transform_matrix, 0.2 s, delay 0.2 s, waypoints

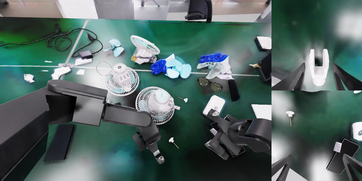R 303 -272 135, 15 15 -98, 70 -71 0, 99. L 303 -9 20, 0 0 -100, -51 86 0, 51. Base. Camera 215 28 633, 51 2 -86, 1 -100 -1
right matrix: 0.694 0.705 0.145 0.303 0.689 -0.709 0.146 -0.272 0.206 -0.001 -0.979 0.135; gripper: 0.099
left matrix: -0.861 -0.509 -0.001 0.303 -0.509 0.861 0.003 -0.009 -0.001 0.003 -1.000 0.020; gripper: 0.051
base: 0.000 0.000 0.000

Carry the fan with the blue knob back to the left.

right matrix: 0.696 0.701 0.155 0.304 0.686 -0.713 0.146 -0.271 0.213 0.005 -0.977 0.135; gripper: 0.100
left matrix: -0.859 -0.511 0.009 0.297 -0.511 0.859 0.000 -0.010 -0.008 -0.004 -1.000 0.051; gripper: 0.061
base: -0.001 0.000 0.001
